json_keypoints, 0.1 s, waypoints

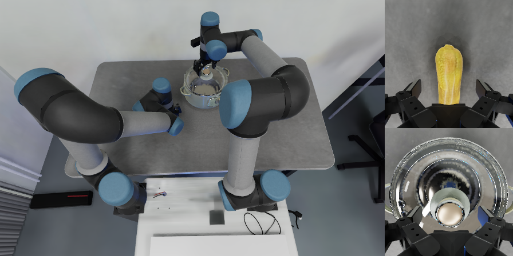R 599 -72 192, 0 0 -100, 52 -85 0, 85. L 404 134 30, 0 0 -100, 39 -92 0, 85. Camera -177 9 998, 48 0 -88, -2 -100 -1
{"right": {"points": [598.8, -72.5, 311.9, 571.4, -27.4, 192.1, 626.5, -116.7, 191.8]}, "left": {"points": [403.6, 133.7, 150.3, 423.9, 85.5, 30.2, 383.2, 182.2, 30.4]}}

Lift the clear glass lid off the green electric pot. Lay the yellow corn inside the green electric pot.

{"right": {"points": [599.4, -72.5, 312.4, 581.8, -44.5, 192.5, 616.3, -99.6, 192.3]}, "left": {"points": [403.5, 133.6, 149.8, 416.2, 104.0, 29.8, 390.7, 163.7, 29.9]}}
